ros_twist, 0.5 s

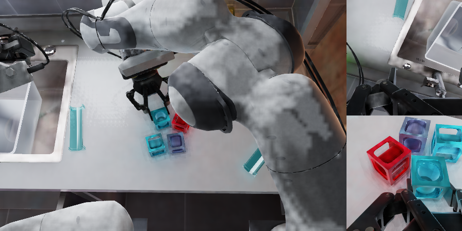R 362 110 25, -72 -30 -62, -39 92 0, 45. L 349 402 314, 27 11 -96, -39 92 0, 88. Camera -2 2 912, 37 7 -92, 2 -100 -7

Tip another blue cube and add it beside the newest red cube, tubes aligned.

right_twist: {linear: {x: 0.017, y: -0.002, z: 0.083}, angular: {x: 0.10, y: -0.20, z: 0.17}}
right_gripper: {position: 0.004}
left_twist: {linear: {x: 0.000, y: 0.000, z: 0.000}, angular: {x: 0.00, y: 0.00, z: 0.00}}
left_gripper: {position: 0.088}
